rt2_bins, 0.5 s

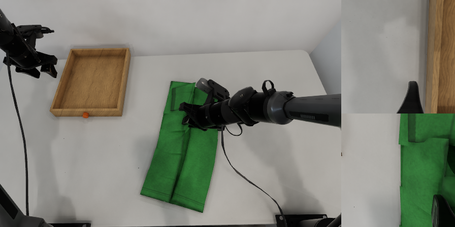R 304 -31 58, 24 53 -81, -19 -79 -58, 12. L 474 411 110, 15 -1 -99, -3 -100 0, 49. Camera 17 6 621, 49 2 -87, -3 -100 -4

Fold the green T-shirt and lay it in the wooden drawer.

0 128 129 123 128 128 128 255 128 128 128 128 128 128 127
